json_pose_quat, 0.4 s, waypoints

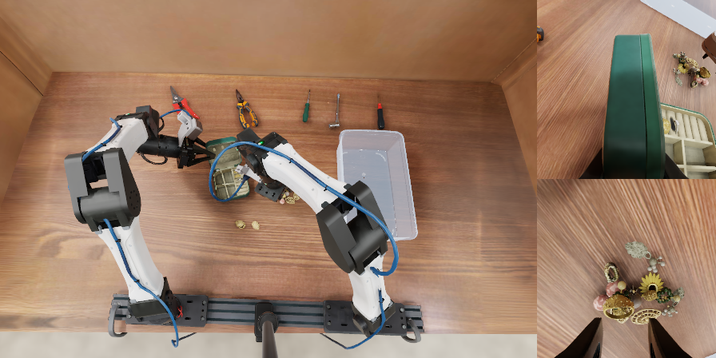R 321 -26 57, 6 -18 -98, 88 -46 14, 29. L 415 176 82, 11 -88 -46, -89 -29 35, 23. Camera 31 -4 857, 37 1 -93, 3 -100 0
{"right": {"position": [0.321, -0.026, 0.057], "rotation": [0.093, 0.854, 0.512, -0.022], "gripper": 0.029}, "left": {"position": [0.415, 0.176, 0.082], "rotation": [0.415, 0.742, -0.425, 0.311], "gripper": 0.023}}

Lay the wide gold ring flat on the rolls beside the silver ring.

{"right": {"position": [0.319, -0.026, 0.040], "rotation": [0.094, 0.854, 0.510, -0.045], "gripper": 0.030}, "left": {"gripper": 0.020}}
